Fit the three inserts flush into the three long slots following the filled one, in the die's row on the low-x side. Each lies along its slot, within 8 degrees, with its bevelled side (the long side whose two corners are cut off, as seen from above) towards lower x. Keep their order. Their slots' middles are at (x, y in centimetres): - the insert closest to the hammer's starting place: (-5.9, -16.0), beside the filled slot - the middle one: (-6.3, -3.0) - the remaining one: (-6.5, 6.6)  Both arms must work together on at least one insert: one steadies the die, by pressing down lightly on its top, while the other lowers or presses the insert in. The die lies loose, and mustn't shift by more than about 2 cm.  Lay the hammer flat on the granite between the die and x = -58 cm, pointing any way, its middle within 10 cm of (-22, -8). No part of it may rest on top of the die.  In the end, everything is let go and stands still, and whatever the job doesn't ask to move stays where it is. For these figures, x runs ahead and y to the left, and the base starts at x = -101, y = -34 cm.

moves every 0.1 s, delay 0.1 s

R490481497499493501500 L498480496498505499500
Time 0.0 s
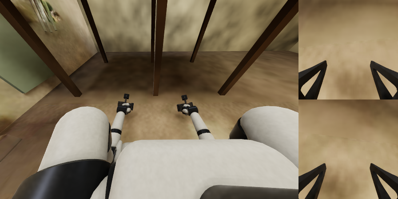C545 R582659382514567573597478501089e571604266 L444655385487565575598520499089e453603267

R480463493497485501500 L499458493497510497500
R474449493497481501500 L494442492498512497500
R475452490496480501500 L493443490497512497500
R474451489496480501500 L496445489496514497500
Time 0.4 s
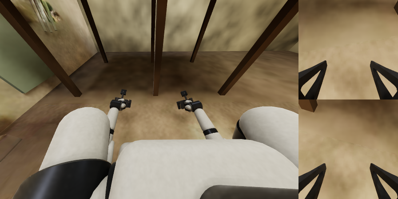C545 R574643380500569572596479520089e580601264 L443640381500569572598514487089e444600264

R475450489496480501500 L496443490496514498500
R474448490496479501500 L495441491496513499500
R476448490496479500500 L498441491495514499500
R477448491496480499500 L498442491495514499500
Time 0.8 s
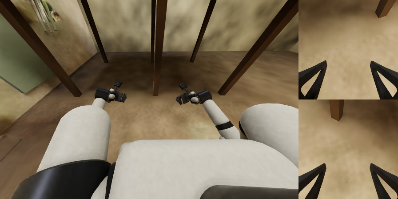C545 R564622377480573566587482547089e593592266 L440618377516574566595508469089e429591264

R477448490495480499500 L497441491496514499500
R477447490495480499500 L497441491495513499500
R479445491496480498500 L498442491495513500500
R480445491496480498500 L497441492495513500500
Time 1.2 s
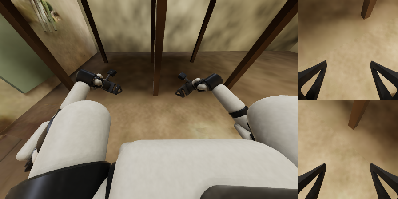C545 R555601374464576553570485569089e604575273 L439595373530577556587502451089e417574267

R482445491496480498500 L495441492495512500500
R484444492497480498500 L494442492497506501500
R486444493497481497500 L495441493
R487444493496481497500e502442511 L498442493e492454500
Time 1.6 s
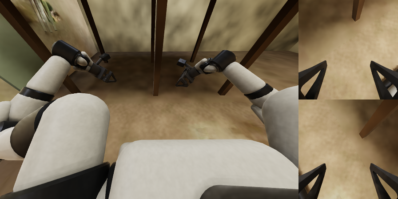C545 R547578371453580538547487587089e609554280 L437572370536580548581499441089e410553270

R487442493497480497500e498445510 L497442493e494450499
R490440494497481497500 L494441494
R490441495498481497500 L496442495
R491442496498481497500 L498442495
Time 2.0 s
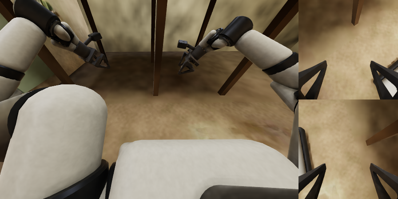C545 R543558369448583522524490597089e608536284 L436551368536580549581499441089e408538270

R490443495498480496500 L497438495
R492442496498480496500 L495436497
R493441497498481497500e472441501 L497435497
R493442497498481497500e454411484 L499434499
